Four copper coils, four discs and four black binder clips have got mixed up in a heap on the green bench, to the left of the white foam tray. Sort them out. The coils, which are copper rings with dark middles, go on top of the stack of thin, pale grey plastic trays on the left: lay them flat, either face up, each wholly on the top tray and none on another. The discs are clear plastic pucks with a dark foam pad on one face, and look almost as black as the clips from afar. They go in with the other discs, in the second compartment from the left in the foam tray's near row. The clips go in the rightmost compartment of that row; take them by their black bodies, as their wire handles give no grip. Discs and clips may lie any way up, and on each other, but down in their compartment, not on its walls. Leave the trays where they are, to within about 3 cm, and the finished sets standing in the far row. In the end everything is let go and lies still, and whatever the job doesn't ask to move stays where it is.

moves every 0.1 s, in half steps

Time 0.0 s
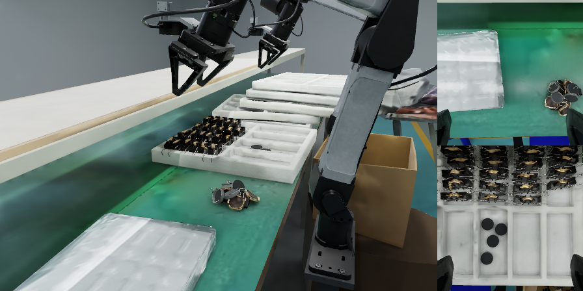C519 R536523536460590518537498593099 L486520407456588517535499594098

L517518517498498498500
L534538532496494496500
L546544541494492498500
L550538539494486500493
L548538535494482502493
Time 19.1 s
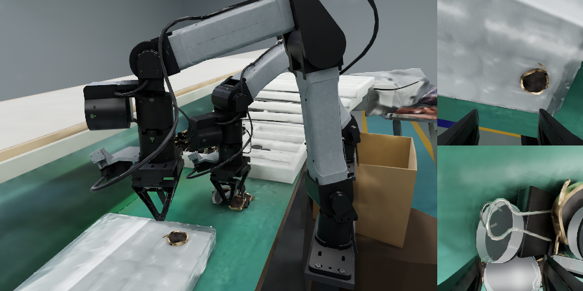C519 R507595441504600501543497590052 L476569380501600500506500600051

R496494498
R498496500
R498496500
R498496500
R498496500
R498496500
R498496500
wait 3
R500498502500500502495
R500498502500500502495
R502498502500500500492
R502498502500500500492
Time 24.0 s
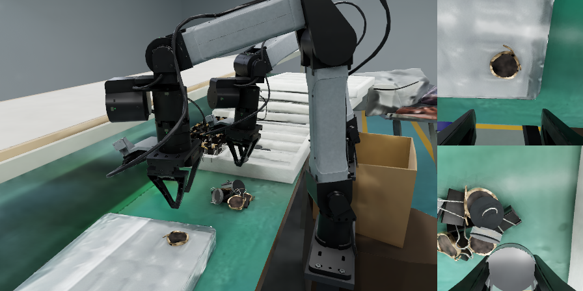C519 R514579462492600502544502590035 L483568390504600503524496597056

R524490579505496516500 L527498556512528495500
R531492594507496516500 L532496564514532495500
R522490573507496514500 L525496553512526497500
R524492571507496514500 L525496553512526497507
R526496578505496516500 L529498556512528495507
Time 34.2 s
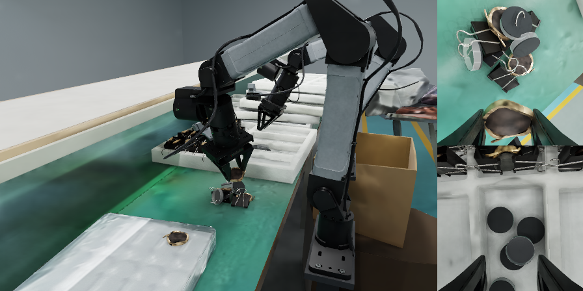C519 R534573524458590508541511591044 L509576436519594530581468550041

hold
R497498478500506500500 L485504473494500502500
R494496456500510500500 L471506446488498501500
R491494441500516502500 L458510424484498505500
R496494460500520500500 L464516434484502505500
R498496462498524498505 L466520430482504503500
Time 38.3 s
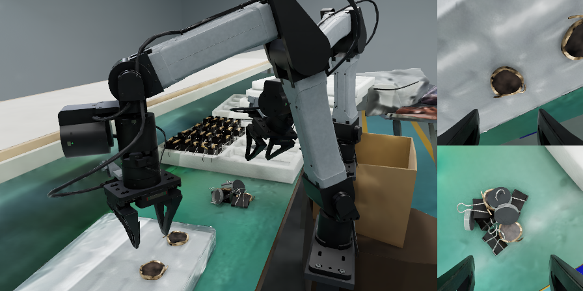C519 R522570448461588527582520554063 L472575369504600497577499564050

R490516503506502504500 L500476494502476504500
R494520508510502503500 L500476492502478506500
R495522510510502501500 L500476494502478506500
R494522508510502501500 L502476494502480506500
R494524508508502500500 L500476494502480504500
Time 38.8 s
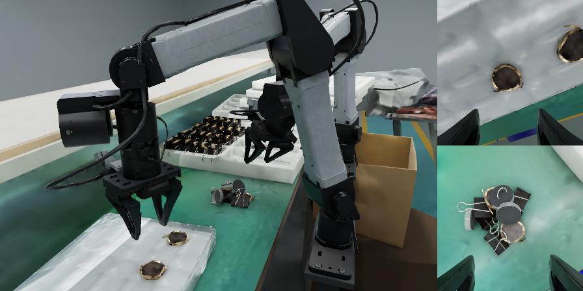C519 R522572447461588526582520554063 L472571369502600499570499571050

R496520508508502502500 L502482494502482504500
R497516510510502501500 L500490492500486504500
R495512510510502501500 L502494492500490502500
R495510510508502502500 L502496492498492500500
R496510508508502502500 L502496492498492500500
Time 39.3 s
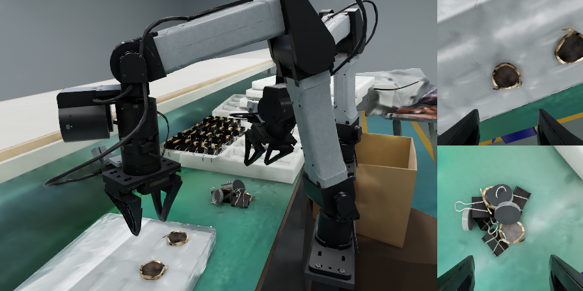C519 R522573448461588527582520554063 L472569369501600500568499574050

R496508508508502502500 L502498492498492502500
R496506508506502502500 L502498492498494500500
R496504506 L502498494
R498502504
hold
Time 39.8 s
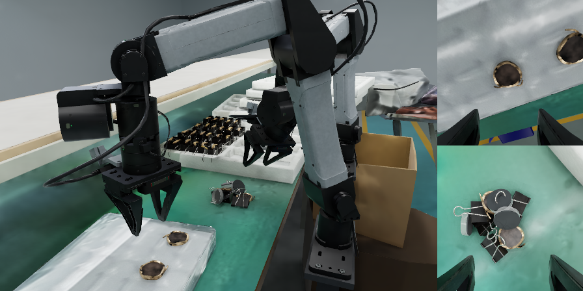C519 R521574448460587530582519554063 L472569368500600500565499576050

hold
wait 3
R482522507496498494495
R465546514491494489495
R459564524489492481492
R473566525495490482492
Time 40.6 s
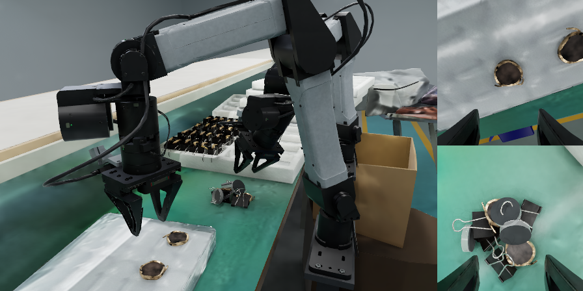C519 R514581451461588526583521552054 L472568368501600500565500576050

R483560513497488484495
R494548506499488488500
R494538504499490490500
R496528504496494492500
R496524502496494494500
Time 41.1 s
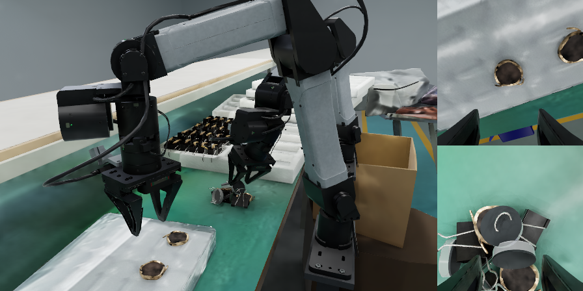C519 R511589454463590525582518554051 L472568367501600499565500576050

R498520502496496494500
R500518500498496494500
R498518500498496494500
R498516500498496496500
R498514502496496496500
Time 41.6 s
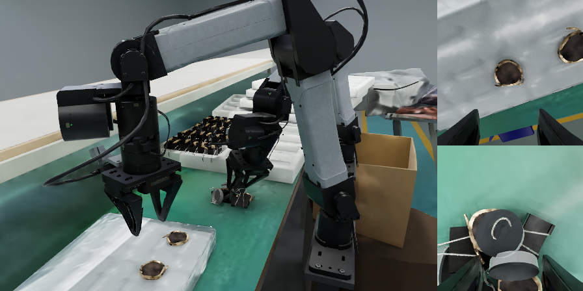C519 R510593454463590525582518555051 L472568367501600499565500576050

R500512502496496496500
R504508498498496494500
R508504492500494494500
R506502492500494496500
R506500492500494496500
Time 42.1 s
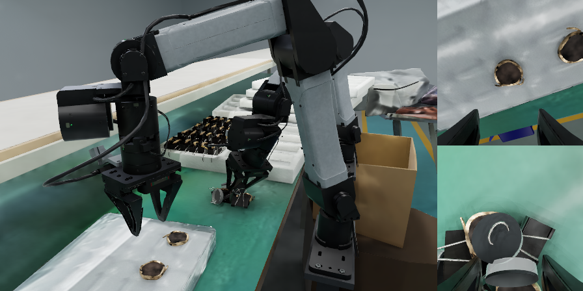C519 R510594455463590525582518555051 L472568367501600499565500576050

R504500494500496496495
R504500494500496496495
R504500494500496496492
R504498494498496496492
R502498492498496498492
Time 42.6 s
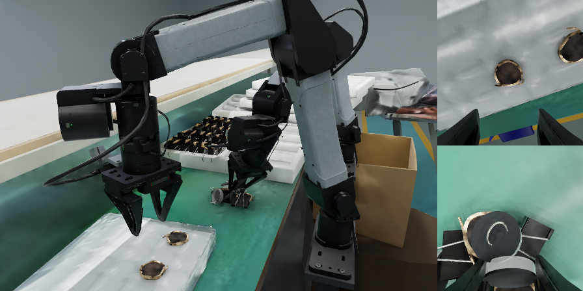C519 R510594455464590525581517555038 L472568367501600499565500576050

R500498492498496498492
R500498492498496498492
R500498492498498498492
R500498494498498500495
R498498494498500500495
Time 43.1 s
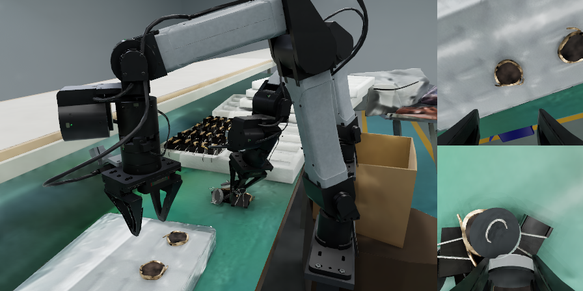C519 R511594455465590525581516557034 L472568367501600499565500576050

R495472484496498506506
R492444471493498510500
R497422474493498512500
R501404480493502512500
R504404498494504508500
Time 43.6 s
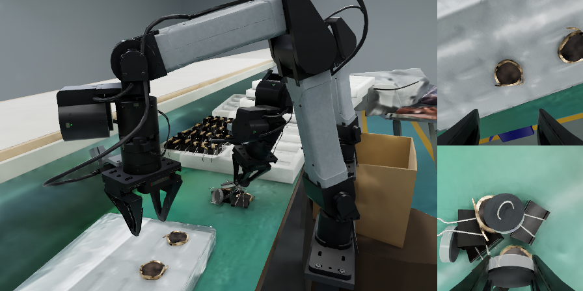C519 R513587451466591525579514560034 L472568367501600499565500576050

R500410508496508506500
R495438510496508506500
R490460505494508508500
R492472506494506508500
R492472506494506508500
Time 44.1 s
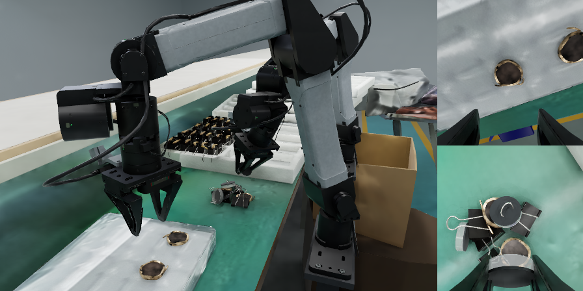C519 R514580452467591525579512559034 L472568367501600499565500576050

R492472506494506508500
R492472504493506510500
R492476504496506508500
R494484506498504506500
R494494506
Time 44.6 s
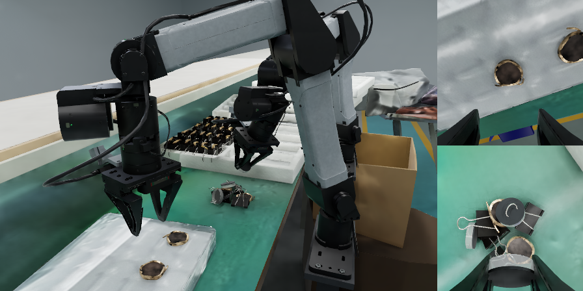C519 R513577451465591523580516557034 L472568367501600499565500576050

R498498506
R500500506
R500500504
hold
R500500504
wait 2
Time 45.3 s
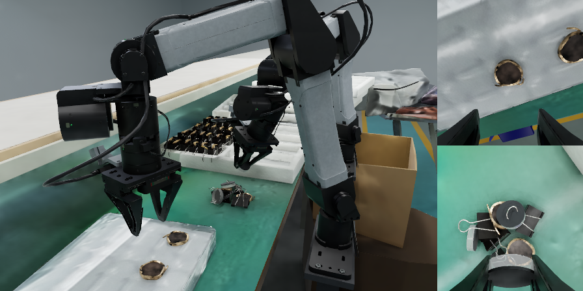C519 R513577452464590524580517557034 L472568367501600499565500576050

hold
hold
R517508525507488488500
R533512550511476479500
R546516567514464469500
R554520565512456463500
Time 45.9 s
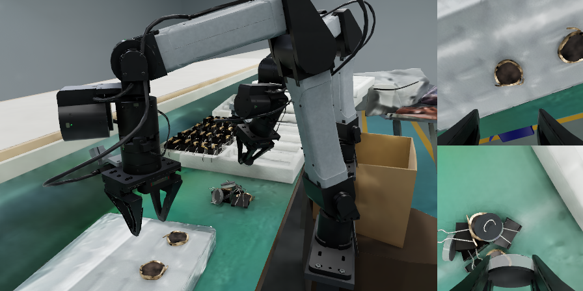C519 R517577461469591527577507564034 L472568367501600499565500576050

R555522557510452461500
R555524553508448458500
R553520549506448460500
R551518547504446462500
R550514545502446462500
